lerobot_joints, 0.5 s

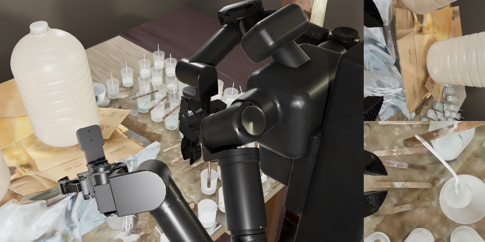R joints 86 -171 -68 -98 80 -64 13, 331 18 43, 2 7 -100, -99 11 -1, 24. L joints 38 27 83 -149 34 69 -66, 263 447 316, 76 -30 -57, -36 -93 0, 105. Camera -464 849 1114, 56 -55 -62, -71 -71 0
{"right_j1.pos": 86.0, "right_j2.pos": -170.9, "right_j3.pos": -68.0, "right_j4.pos": -97.7, "right_j5.pos": 80.5, "right_j6.pos": -63.6, "right_j7.pos": 13.4, "right_grip.pos": 23, "left_j1.pos": 37.8, "left_j2.pos": 27.5, "left_j3.pos": 82.8, "left_j4.pos": -149.5, "left_j5.pos": 34.0, "left_j6.pos": 69.5, "left_j7.pos": -65.9, "left_grip.pos": 100}

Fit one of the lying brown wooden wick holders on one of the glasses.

{"right_j1.pos": 88.2, "right_j2.pos": -171.2, "right_j3.pos": -67.5, "right_j4.pos": -96.6, "right_j5.pos": 82.7, "right_j6.pos": -62.7, "right_j7.pos": 12.5, "right_grip.pos": 17, "left_j1.pos": 37.8, "left_j2.pos": 27.5, "left_j3.pos": 82.8, "left_j4.pos": -149.5, "left_j5.pos": 34.0, "left_j6.pos": 69.5, "left_j7.pos": -65.9, "left_grip.pos": 100}
